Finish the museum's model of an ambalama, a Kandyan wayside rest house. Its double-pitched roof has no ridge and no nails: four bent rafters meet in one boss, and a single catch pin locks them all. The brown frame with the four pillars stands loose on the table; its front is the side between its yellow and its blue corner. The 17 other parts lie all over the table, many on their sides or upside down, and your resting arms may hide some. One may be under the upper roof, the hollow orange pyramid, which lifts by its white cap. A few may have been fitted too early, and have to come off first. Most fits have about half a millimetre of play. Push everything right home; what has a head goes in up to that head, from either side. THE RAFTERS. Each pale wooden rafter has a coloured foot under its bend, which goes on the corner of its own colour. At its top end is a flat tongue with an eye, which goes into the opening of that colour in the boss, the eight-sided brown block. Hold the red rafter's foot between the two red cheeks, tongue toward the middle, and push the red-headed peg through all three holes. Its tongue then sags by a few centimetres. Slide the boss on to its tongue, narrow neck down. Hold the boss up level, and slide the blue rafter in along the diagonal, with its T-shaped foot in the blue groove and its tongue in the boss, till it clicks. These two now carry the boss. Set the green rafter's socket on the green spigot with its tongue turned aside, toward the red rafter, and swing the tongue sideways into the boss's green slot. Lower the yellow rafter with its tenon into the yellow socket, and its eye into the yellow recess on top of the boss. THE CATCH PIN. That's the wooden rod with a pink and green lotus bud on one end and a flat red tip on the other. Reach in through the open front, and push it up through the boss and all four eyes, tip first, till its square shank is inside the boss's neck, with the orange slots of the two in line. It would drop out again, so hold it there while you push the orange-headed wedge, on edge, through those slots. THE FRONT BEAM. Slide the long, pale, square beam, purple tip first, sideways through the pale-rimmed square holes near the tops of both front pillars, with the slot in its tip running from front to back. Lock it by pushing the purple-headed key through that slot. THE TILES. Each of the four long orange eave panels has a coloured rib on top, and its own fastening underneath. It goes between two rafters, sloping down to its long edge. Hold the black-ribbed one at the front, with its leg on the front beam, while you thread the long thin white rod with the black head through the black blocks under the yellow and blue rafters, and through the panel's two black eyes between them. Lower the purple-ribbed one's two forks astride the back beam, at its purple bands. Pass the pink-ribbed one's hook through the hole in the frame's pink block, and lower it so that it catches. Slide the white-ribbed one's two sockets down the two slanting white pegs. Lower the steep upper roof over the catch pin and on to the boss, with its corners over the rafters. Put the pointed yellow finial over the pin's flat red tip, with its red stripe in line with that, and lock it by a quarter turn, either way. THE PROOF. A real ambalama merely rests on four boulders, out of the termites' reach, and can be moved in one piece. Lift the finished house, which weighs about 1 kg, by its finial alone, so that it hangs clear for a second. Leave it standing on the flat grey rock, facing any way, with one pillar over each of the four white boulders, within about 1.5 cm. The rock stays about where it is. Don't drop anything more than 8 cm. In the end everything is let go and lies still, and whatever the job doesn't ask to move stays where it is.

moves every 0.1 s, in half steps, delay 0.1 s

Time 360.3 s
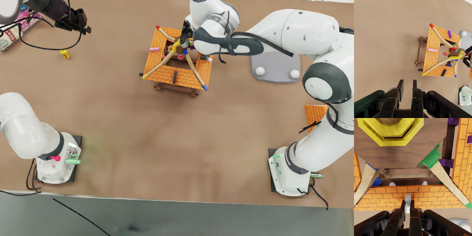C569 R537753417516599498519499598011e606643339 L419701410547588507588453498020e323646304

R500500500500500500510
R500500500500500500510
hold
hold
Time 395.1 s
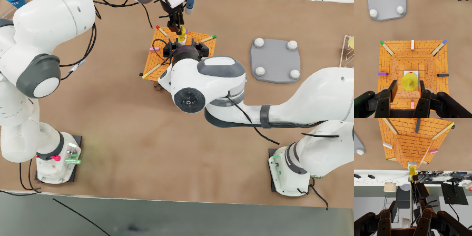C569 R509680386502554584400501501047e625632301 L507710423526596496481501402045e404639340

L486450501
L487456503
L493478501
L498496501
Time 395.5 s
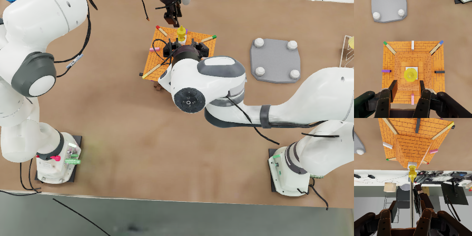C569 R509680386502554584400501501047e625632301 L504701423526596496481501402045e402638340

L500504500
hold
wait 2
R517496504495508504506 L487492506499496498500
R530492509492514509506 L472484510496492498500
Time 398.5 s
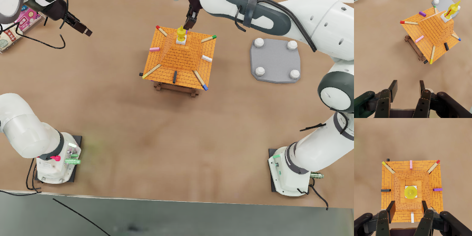C569 R512701422476597505520500598054e612638331 L419701410547588507563472428045e327644302

R499496498
hold
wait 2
R494524502
R488546505
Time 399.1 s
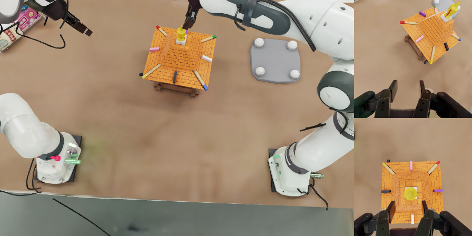C569 R512701422475597505520501598054e612638332 L419701410547588507563472428045e327644302

R484556508499500498500
R488532507
R492518506
R493518504
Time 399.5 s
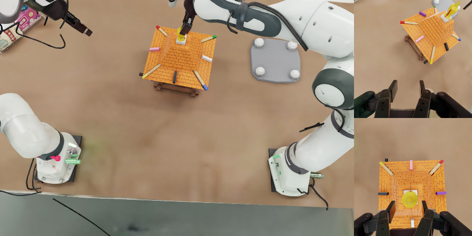C569 R509710423476597503520502598054e610639334 L419701410547588507563472428045e327644302

R493526504
R494522505
R497514503
R497510503
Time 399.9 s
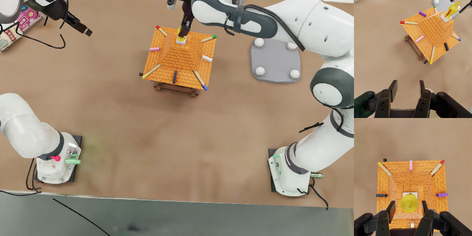C569 R508714423476597503520502598054e609640335 L419701410547588507563472428045e327644302

R495514504
R495514504
R497516503
R498508501500500500460
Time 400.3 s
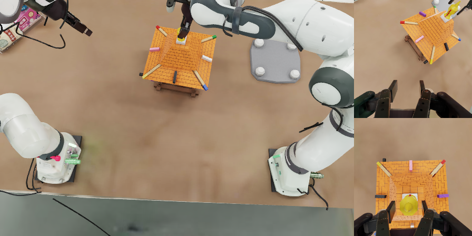C569 R507716423476597503520502598054e608640335 L419701410547588507563472428045e327644302

R498504501500500500460
R498500501500500500460
R498500501500500500460
R498500501500500500465
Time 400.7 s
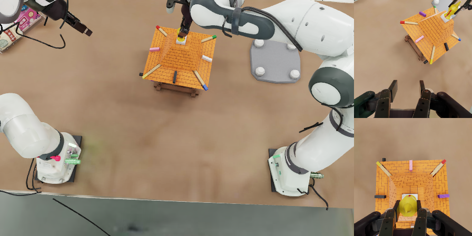C569 R507717423476597503520502598034e608640335 L419701410547588507563472428045e327644302

R498500501500500500466
R498500501500500500466
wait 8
R501494502
R501490502
R501484502
R500482500
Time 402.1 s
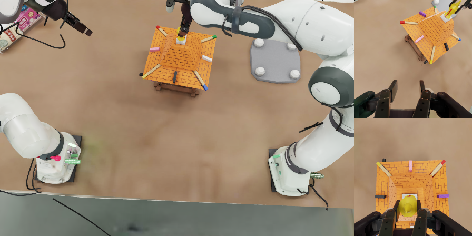C569 R507716423476597503520502598034e608641336 L419701410547588507563472428045e327644302

R498470501
R498458501
R498444501
R498440501
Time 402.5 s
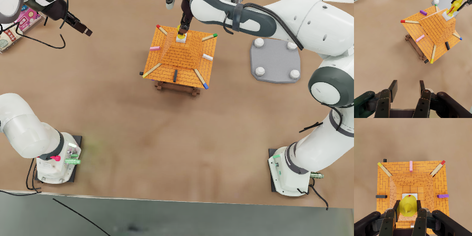C569 R507712423476597503520502598034e608641336 L419701410547588507563472428045e327644302

R500442500
R500444500
R500444500
R498442501
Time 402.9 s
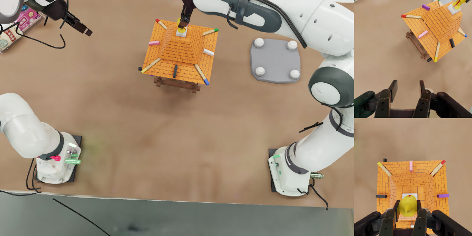C569 R507702423476597503520502598034e608641336 L419701410547588507563472428045e327644302

R498460501
R498480501
R498494501
R496490501
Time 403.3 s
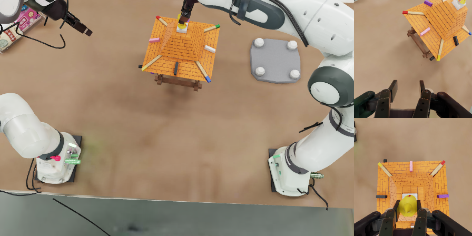C569 R507698423477597502520502598034e608641336 L419701410547588507563472428045e327644302

R497486500
R498486501
R498486501
R498486501
